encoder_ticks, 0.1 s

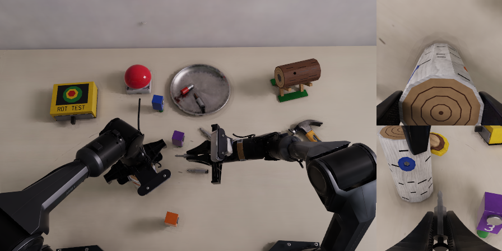R joints 12 115 -46 -82 -58 29, 279 -9 89, 5 91 -42, 100 -5 1, 11. L joints -37 95 -61 -2 61 112, 234 125 115, 2 -1 -100, -54 84 -2, 70. Camera 1 1 876, 43 0 -90, -2 -100 0
2179,3354,1525,1116,1386,2374,11,1627,3134,1351,2026,2741,3320,70

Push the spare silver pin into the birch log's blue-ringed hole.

2204,3331,1539,1107,1377,2389,0,1627,3134,1351,2026,2741,3320,50
